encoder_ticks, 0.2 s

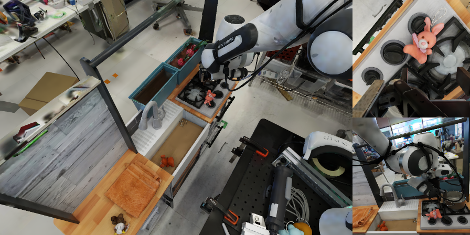R joints -22 54 -7 -90 13 150 6, 625 -333 126, 10 -2 -99, 68 73 6, 70. Camera 369 302 841, 32 -44 -84, -80 -59 0
1794,2667,1971,1023,2199,3757,2118,70

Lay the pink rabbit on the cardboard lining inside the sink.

1809,2635,1958,980,2211,3737,2165,70
